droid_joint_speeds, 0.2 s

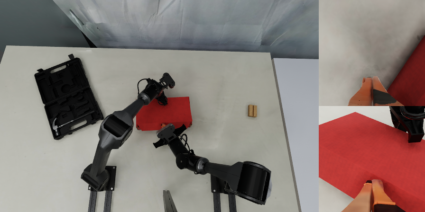R joints 69 95 -34 71 -34 -46, 233 4 107, 69 39 -60, 54 -84 7, 0. L joints -31 131 -99 4 50 20, 422 34 43, 15 -8 -99, -81 -58 -8, 0. Camera 60 22 971, 31 0 -95, 2 -100 0

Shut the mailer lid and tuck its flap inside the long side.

[0.10, -0.02, 0.02, 0.17, -0.06, -0.07, 1.00, 0.01, 0.00, 0.04, -0.02, -0.09, 0.21, 1.00]
